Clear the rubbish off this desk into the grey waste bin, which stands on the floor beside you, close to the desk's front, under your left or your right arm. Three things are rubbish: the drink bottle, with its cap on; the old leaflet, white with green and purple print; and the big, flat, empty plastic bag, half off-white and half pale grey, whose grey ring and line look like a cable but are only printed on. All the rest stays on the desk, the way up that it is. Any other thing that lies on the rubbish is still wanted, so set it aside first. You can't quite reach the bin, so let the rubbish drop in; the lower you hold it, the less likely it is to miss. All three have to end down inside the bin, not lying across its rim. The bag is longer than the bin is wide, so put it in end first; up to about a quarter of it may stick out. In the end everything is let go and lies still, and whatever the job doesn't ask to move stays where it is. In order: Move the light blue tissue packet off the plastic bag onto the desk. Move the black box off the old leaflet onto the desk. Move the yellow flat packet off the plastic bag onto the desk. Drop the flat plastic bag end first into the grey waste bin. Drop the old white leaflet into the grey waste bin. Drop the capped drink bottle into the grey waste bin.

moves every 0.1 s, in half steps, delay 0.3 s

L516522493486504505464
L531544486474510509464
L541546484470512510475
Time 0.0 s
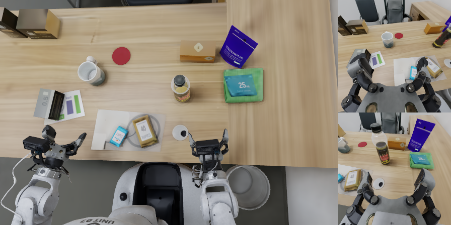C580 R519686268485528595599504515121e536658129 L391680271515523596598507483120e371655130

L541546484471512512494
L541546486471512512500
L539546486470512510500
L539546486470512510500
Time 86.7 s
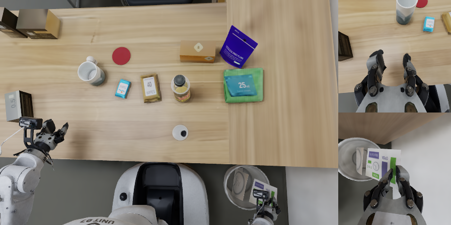C580 R607787184546575548586448498008e533673151 L369701276506560579599506489049e354659147

R498500506
hold
hold
hold
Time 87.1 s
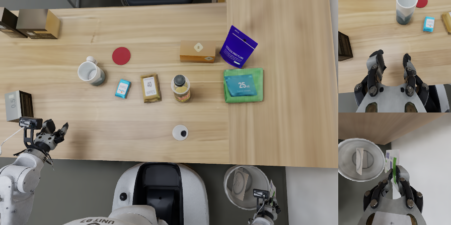C580 R607787184546575548586448498008e533673151 L369701276506560579599506489049e354659147

hold
hold
hold
hold
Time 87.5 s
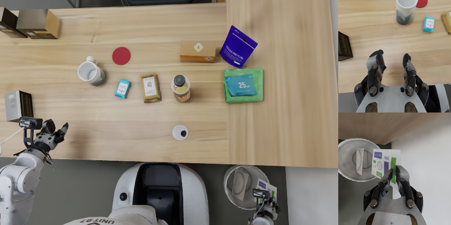C580 R607787184546575548586448498008e533673151 L369701276506560579599506489049e354659147

hold
hold
hold
hold
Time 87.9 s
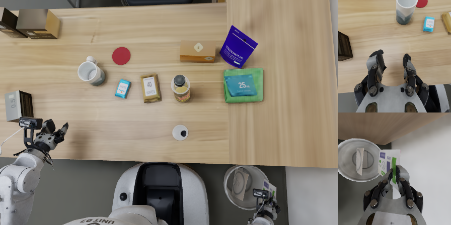C580 R607787184546574548586448498008e533673151 L369701276506560579599506489049e354659147

hold
hold
hold
hold
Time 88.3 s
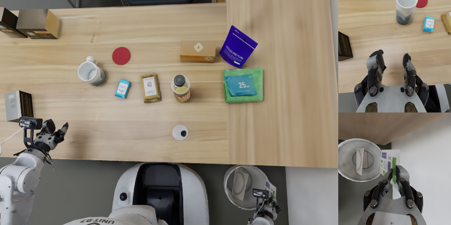C580 R607787184546574548586448498008e533673151 L369701276506560579599506489049e354659147

hold
hold
hold
hold
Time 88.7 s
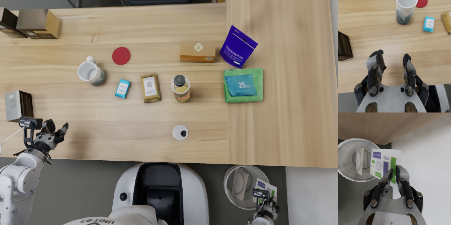C580 R607787184546574548586448498008e533673151 L369701276506560579599506489049e354659147

hold
hold
hold
hold
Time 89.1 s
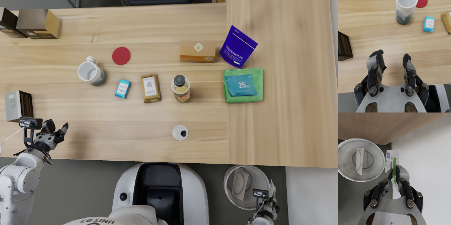C580 R607787184546574548586448498008e533673151 L369701276506560579599506489049e354659147

hold
hold
hold
hold
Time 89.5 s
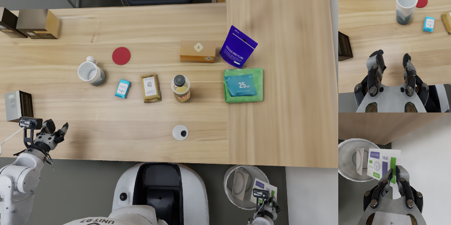C580 R607787184546574548586448498008e533673151 L369701276506560579599506489049e354659147

hold
hold
hold
hold
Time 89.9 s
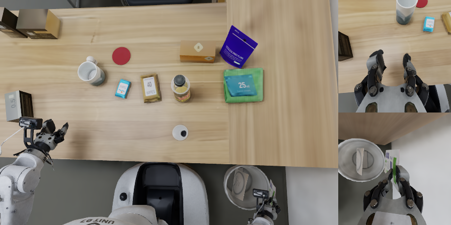C580 R607787184546574548586448498008e533673151 L369701276506560579599506489049e354659147

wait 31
R492506502498502504493
R484514505498502506493
R480516505498502508493
R480518505499502510493
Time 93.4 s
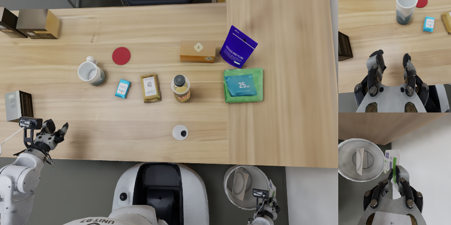C580 R607787184546575548586449498008e533673152 L369701276506560579599506489049e354659147

R480518505499502510493
R482518507499502510493
R482518505498502508493
R484516505498502508493
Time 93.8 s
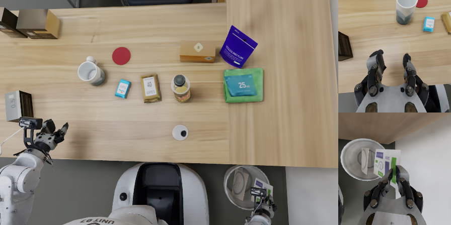C580 R603791185542578546589454498007e533674153 L369701276506560579599506489049e354659147

R484516505498500508493
R486516505496500508493
R494510504
R494506506498502504493
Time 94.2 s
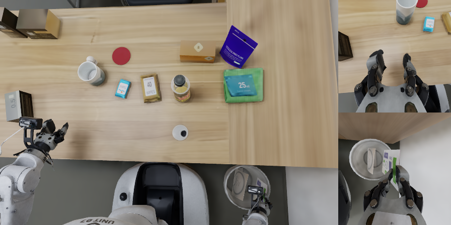C580 R599795186537581545591460497007e533675155 L369701276506560579599506489049e354659147

R494508504498502506493
R490510505
R492510502500500504493
R494508504500500504493
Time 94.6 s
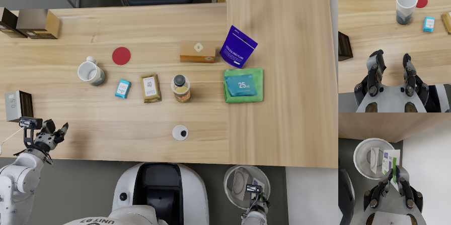C580 R596798186534584543593464497007e533675157 L369701276506560579599506489049e354659147

R494508504498500506493
R494506504
hold
R504500500
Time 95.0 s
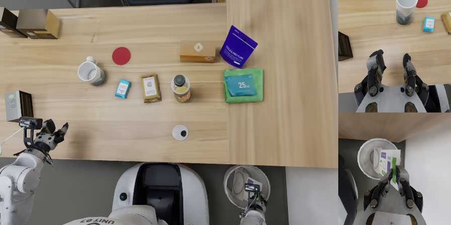C580 R594800187531585543594467497007e534675160 L369701276506560579599506489049e354659147

R506498500
R506498502
R504498502
hold
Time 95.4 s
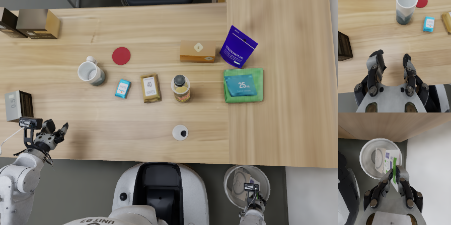C580 R593801187530585543595469497007e535676162 L369701276506560579599506489049e354659147

R500500500500502500540
R500500498500502500540
R498500498500500500540
R498502498500500500535
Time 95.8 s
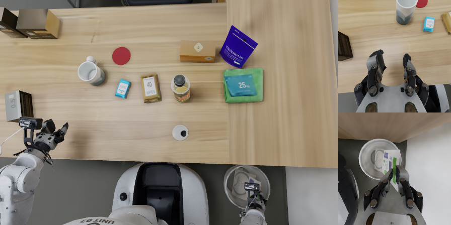C580 R594801188530585543595468497011e535676162 L369701276506560579599506489049e354659147

R498502500500500500522
R500500502500500500511
hold
hold
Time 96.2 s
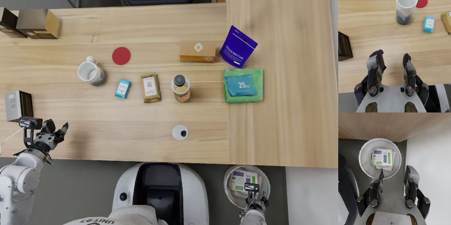C580 R593801187530585543595468497063e535676162 L369701276506560579599506489049e354659147

hold
hold
hold
hold
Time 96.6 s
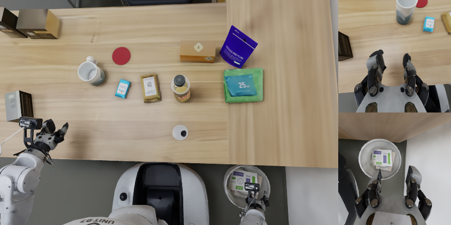C580 R594800188530585543595468497069e535676162 L369701276506560579599506489049e354659147

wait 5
R496474500504500502500
R492452500506498502500
R490414495508496502500
R488390495512496503500
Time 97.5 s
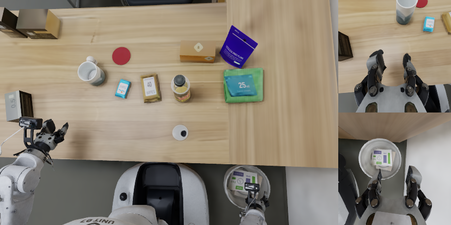C580 R593800188530585543595469497069e534675159 L369701276506560579599506489049e354659147

R488374497514494501500
R488376493512494501500
R486376497512496503500
R488376497514496503500
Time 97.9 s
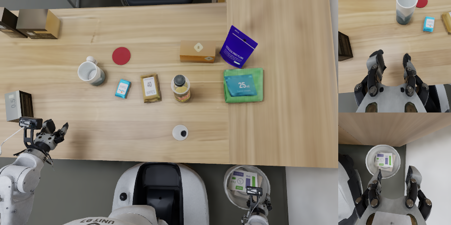C580 R590783188526583549596472497069e525668137 L369701276506560579599506489049e354659147

R488376497514496501500
R488378495512496501500
R486378497512496503500e479424447
R486376501512496503500e482424453
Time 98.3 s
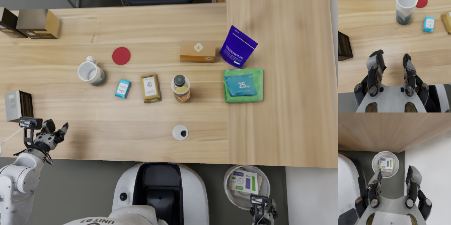C580 R587759189522578558597475497069e518655121 L369701276506560579599506489049e354659147

R484378501510494501500
R479384517510494501500
R474388529510494503500
R465400556510492505515
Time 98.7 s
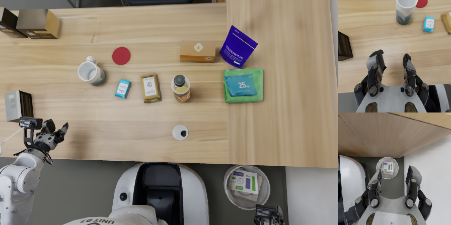C580 R583735189517573566598479498069e513642111 L369701276506560579599506489049e354659147

R462412570508492506515
R464436574506492504510
R469458568504492502500
R471470568502494502500
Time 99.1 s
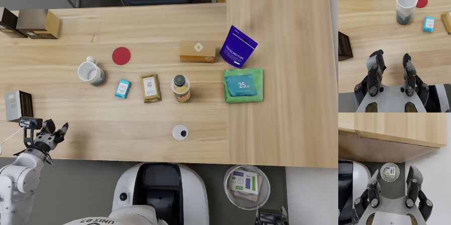C580 R577714197511569571599483501078e509633108 L369701276506560579599506489049e354659147

R479478551502496502500
R477480553504494502500
R475480559502494504500
R468474574504494504500
